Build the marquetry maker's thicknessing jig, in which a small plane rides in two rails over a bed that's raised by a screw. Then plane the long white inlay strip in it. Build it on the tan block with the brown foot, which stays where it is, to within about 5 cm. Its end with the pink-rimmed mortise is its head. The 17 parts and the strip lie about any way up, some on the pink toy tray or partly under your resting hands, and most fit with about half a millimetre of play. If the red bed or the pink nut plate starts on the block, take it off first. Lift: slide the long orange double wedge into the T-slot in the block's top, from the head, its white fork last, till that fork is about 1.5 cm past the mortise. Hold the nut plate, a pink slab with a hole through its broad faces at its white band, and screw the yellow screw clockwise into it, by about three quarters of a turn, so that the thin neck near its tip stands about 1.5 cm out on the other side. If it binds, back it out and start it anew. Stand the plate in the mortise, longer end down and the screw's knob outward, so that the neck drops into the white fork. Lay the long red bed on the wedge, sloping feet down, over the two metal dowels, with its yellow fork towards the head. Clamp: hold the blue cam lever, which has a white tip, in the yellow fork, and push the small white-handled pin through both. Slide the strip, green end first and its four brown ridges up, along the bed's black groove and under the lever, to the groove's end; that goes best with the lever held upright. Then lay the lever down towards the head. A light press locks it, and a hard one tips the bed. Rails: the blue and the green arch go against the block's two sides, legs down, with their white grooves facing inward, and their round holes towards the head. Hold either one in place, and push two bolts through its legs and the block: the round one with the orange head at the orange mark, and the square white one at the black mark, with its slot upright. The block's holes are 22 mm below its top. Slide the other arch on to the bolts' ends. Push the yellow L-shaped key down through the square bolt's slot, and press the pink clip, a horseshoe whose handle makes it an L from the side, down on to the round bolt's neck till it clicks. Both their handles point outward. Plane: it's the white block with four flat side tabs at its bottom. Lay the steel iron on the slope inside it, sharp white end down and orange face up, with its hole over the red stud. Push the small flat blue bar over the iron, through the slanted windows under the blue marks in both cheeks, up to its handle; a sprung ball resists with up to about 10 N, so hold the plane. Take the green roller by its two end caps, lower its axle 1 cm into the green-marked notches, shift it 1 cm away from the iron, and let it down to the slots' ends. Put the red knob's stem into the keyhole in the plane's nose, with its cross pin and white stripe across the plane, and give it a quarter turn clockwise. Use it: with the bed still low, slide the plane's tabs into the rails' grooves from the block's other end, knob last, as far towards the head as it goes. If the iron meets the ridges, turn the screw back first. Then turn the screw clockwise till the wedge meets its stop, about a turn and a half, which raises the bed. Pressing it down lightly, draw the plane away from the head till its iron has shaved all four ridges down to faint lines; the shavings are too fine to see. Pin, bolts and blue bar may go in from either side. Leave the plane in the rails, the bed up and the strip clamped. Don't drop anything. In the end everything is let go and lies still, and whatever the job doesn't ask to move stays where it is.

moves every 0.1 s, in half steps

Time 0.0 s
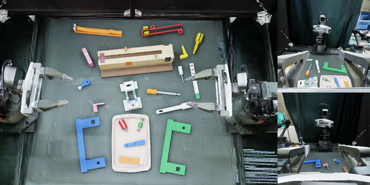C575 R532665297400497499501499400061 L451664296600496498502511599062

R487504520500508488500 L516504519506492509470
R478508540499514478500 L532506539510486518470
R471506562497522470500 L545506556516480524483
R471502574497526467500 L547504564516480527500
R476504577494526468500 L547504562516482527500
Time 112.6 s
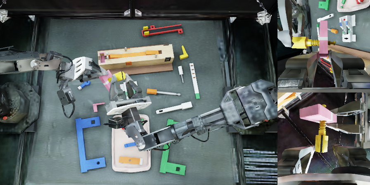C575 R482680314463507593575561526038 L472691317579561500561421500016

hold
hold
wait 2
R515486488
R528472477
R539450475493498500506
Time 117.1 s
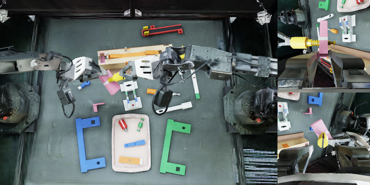C575 R488677313428570501568569525045 L472691317579561500561421500016

R497510501
R497508501
R498506499
hold
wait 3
R491508504489502498500
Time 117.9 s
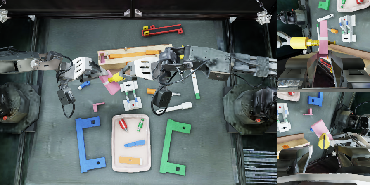C575 R487679313429570499568570523045 L472691317579561500561421500016

R482516506480506497500
R479518508484506499500
R477508502490502501500
R479504499
R484498499
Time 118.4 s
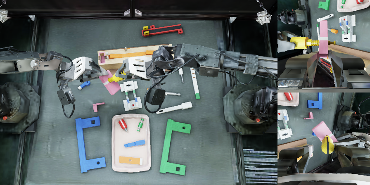C575 R484684314430572495571569514045 L472691317579561500561421500016

R484496499
R482496498
R483498497
R483498494
R485496493
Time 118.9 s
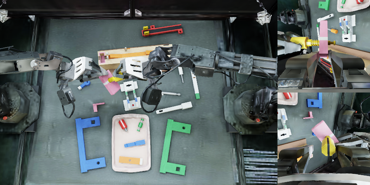C575 R482686315430572495571569513045 L472691317579561500561421500016

R490490494
R493488493
R494488491500498504460
R494488491500498504460
R497492493502496501468
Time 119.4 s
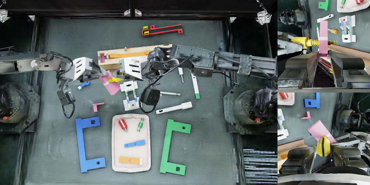C575 R481685314429570495569571512025 L472691317579562499562421500016

R500496493501496498475
R500496493500496500475
R500496493502496501475
R499496494
R500496496
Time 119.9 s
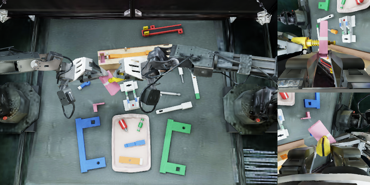C575 R481685314429570495569571513025 L472691317579562499562421500016

R500496496
R500496496
R500496496
R500496496
R500496496
R500496496
hold
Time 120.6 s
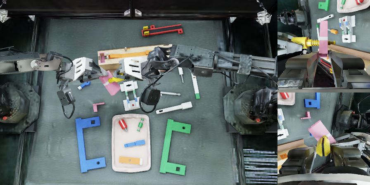C575 R481685314429570495569571514025 L472691317579562499562421500016

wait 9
R498498496501500494490
R497496493504502490490
R496500495503502488490
R493504496504502486490 L498506499
R492506498504502486490 L498506499
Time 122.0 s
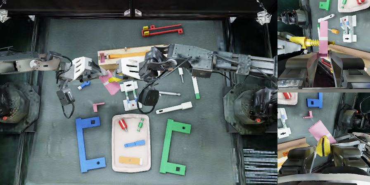C575 R481683314434575497574566514025 L472690317579561500561421500016

R492508498504502486490 L500504500
R492508498504502486490 L500504500
R491508499504502486490 L500504500
R493510500502502489490 L501504498
R494508499 L501504498
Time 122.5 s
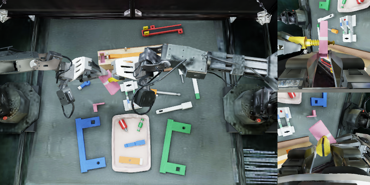C575 R480683314440580500579559515025 L472690317579561500561421500016

R496510500
R496510500
R496510500
R496510500
R496508500
R496508500
R496508500
R496506500
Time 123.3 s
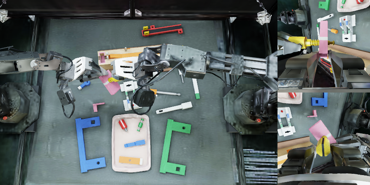C575 R480684314441580500580559515025 L472691317579561500561421500016

R496506500
R496506500
R498506499
hold
hold
R500502500490512501490
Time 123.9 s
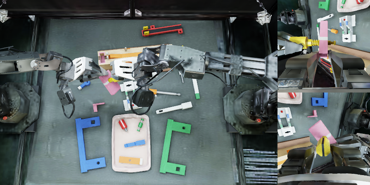C575 R480684314441581500580559513025 L472691317579561500561421500016

R500502500483526501490
R500504500465548500490
R500504500452564501490
R500504500446572500490
R500502500445574501490
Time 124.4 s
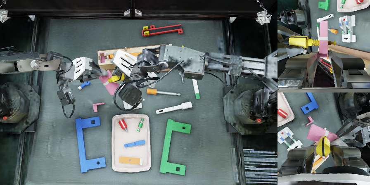C575 R480685314441581500573554459025 L472691317579562500562421500016

R499502502445572501490
R499504502446572500490
R499502502446574500490
R500502504445576501490
R500500504446574500490
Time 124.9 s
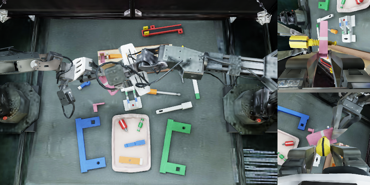C575 R480685313441581500531523408025 L472691317579562500562421500016

R500500504446574500490
R499500506446574500490
R499500506448574501490
R499500509448574501490
R499500509447574502490
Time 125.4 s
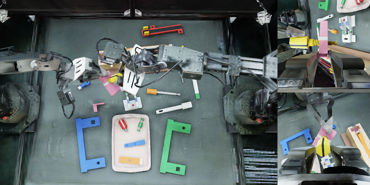C575 R480686312441581500472480406025 L472691317579562499562421500016

R499500509446574500490
R498500511446574500490
R498502511446576500490
R500502512448576501490
R500502512448574501490
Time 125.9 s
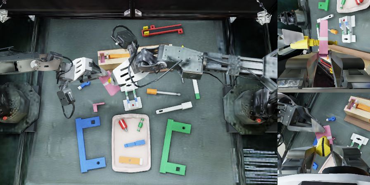C575 R479685311441581500428447455025 L472691317579562499562421500016

R502502513448574501490
R502502513458560500490
R502502513469544500490
R503502514486524501490
R503504514496510500490
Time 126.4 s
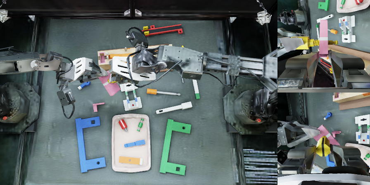C575 R478685311441580500420441499025 L472691317579562499562421500016

R506504513
R506504513
R506504513
R506504513
R506504513
R504504512
R504504512
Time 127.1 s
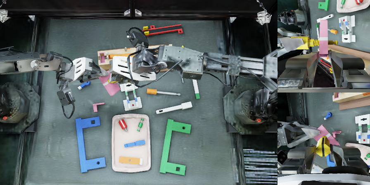C575 R478685311440580500420440500025 L472691317579562500562421500016

R504502509
R504504509
R504504509
R504504509
R504504509
R504504509
R504502509
R502500508
R502500508
R501502506
R503504507
R501502506
R501502506
R501502506
R501502506
R501502506
R501502506
R503504507
R501500506
R502502504
R502502504
R502502504501500498521
R501500506500500500521
R501502503500500500517
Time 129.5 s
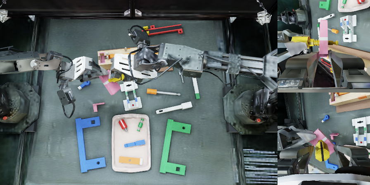C575 R480687314442581501419442501044 L472690317579561500561421500016

R495492490 L497504501
R491492480 L497504501
R490490482 L497506501
R491488480 L497506501
R503472483 L497506501
R517454484 L497506501
R530444497501500503500 L498506499
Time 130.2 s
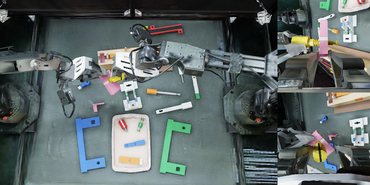C575 R482685315444583501417444501045 L472690317579561500561421501016

R539438510501502503500 L497506501
R544456532503506499500 L496504500493496503490
R545472549502510497500 L493500500483492504490
R542480554502510497500 L493498500478490505490
R542482550501510494500 L492498502477488507490
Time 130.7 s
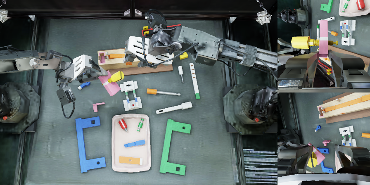C575 R493682326449586507414449508045 L472690316578562497562422511016

R546484547501510494500 L491502506476486509490
R546484547501510494500 L491506506476486509490
R529484530 L493506507484490507490
R530486528501506498500 L493510507483490508490
R538486530500508496500 L491512506479488511490
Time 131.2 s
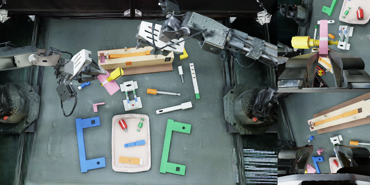C575 R503683338457590512412456516045 L471689316576564494563428529016

R549488542500510493500 L491512506477486511490
R533486527500506496500 L495512509485490509490
R534488525502506497500 L493514507485492509490
R542490528500508496500 L493514507480488509490
R552492537500510493500 L492514509477484511490
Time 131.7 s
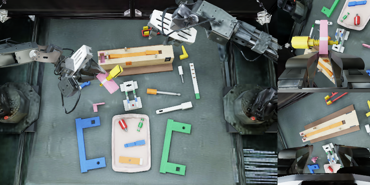C575 R514684348466593515410463525045 L470689317573567491564437544016

R534490525499506497500 L493512507483490508490
R536492522499506497500 L494512506485490509490
R543494522499508494500 L493512507479486511490
R556496532498512492500 L493514507477486511490
R537492523500508496500 L492514509485490509490
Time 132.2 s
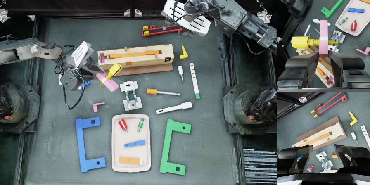C575 R527685356475596516411471535045 L469690317570570487562448558016

R538494519498508496500 L493512507485490509490
R546496517499508494500 L492512505481486512490
R558500524497512493500 L490514508478484512490
R539496517498508496500 L493512507486490510490
R541498514498508496500 L492512509485490509490
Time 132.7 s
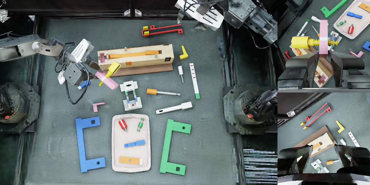C575 R539687362484598515413479545045 L468690317567572484559460570016

R549502512497508493500 L493512507481486512490
R562504517495512492500 L490514508478484512490
R540500511498508496500 L493512507486490510490
R541502506498508496500 L490512508484488511490
R548504506496510495500 L490512508480484513490
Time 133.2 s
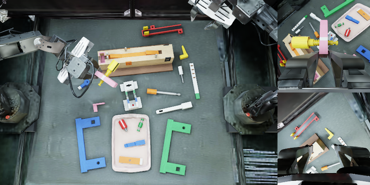C575 R553690366492599512417487554045 L467691318564575481554474580016

R552506506495510492500 L491512511480484513490
R548504506496510495500 L489512510476482516490
R537504501496508495500 L488512509472478518490
R518498497 L486514510471474520490
R501494498 L486512510470474522490
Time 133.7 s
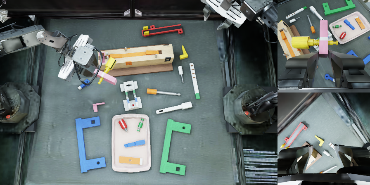C575 R564692367499600508422494562045 L465692319559578476540497591016

R489492495502496504500 L486512510470476522490
R486492496502496504500 L485514512470476522490
R486492496502496504500 L484512514472474523490
R486492496502496504500 L485510512472474523490
R486492496502496504500 L485510512472474523490
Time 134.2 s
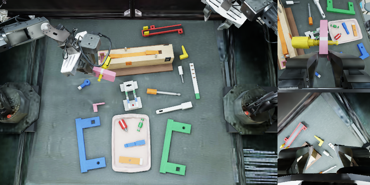C575 R564692367499600508422494562045 L463693320551580470519524595016

R485492498502496504500 L485512512474474524490
R485492498502496504500 L484512514474474524490
R485492498502496504500 L485510512475474525490
R485492498502496504500 L484510514474474526490
R485492498502496504500 L484508514474476526490
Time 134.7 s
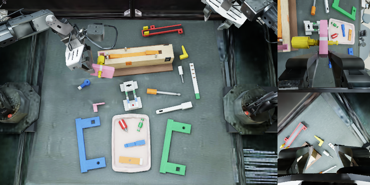C575 R564692367499600508422494562045 L461694322544582464492544589016

R487492499502496504500 L484508514474476526490
R489494498 L484508514475474525490
R491494499 L484508514475474525490
R491494499 L486508515477474526490
R491494499 L485506517476474527490
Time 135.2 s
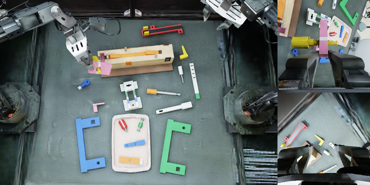C575 R563692367498600508421494562045 L459694324537582456463556574016

R493494500 L485506517478474529490
R496496500 L485508517478474529490
R497496501 L486506519479474527490
L486508519478476529490
L487508520478474529490
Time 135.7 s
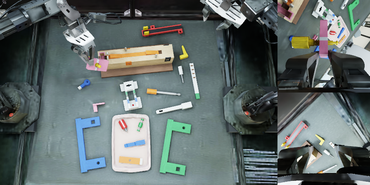C575 R563692367498600508421493561045 L457695328529581449437556554016

L487508520479476530490
L487508520479476530490
L486508522481476531490
L488508523481474531490
L490510524480476532490
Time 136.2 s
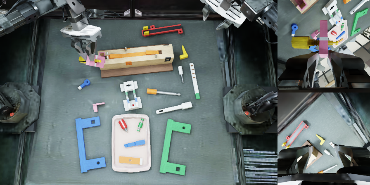C575 R563691367498600509421493561045 L457696332522579443416545530016

L489510526480476532490
L490512524481478531490
L491512525485480528490
L494512522487484525490
L495512520489486521490
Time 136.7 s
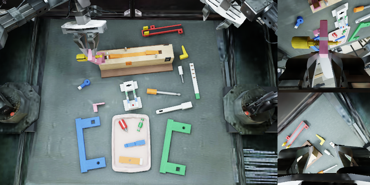C575 R563691367498600509421493561045 L457698337516576437405529510016

L493512519490488520490
L493512519490488520490
L493512519491490518490
L496514518491490518490
L496514518492490516490
